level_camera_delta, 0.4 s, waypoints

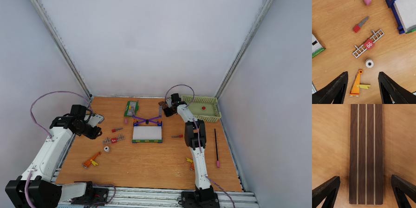R 108 875 632, -25 87 42, 88 2 48, 74. L -343 694 352, 15 94 30, 89 0 -45, 45. Camera 895, 0 77 63, 100 0 0

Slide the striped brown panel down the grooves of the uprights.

R498504506502501500499 L500500500500500500501
